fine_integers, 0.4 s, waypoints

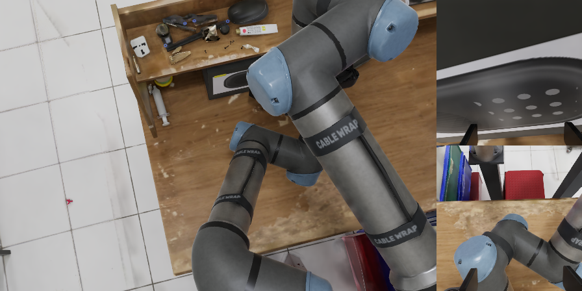R 518 -161 387, -41 0 -91, 1 100 0, 87. L 698 -160 62, 67 24 -70, -1 -94 -34, 88. Camera 304 69 1207, 22 -5 -98, -24 -97 0
51758,-16065,38715,-150,-27147,30,8737,69778,-15988,6245,-26307,1899,-10127,8760

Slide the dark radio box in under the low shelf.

51757,-16070,38716,-147,-27147,31,8736,70173,-15907,6048,-26286,1916,-10101,8760
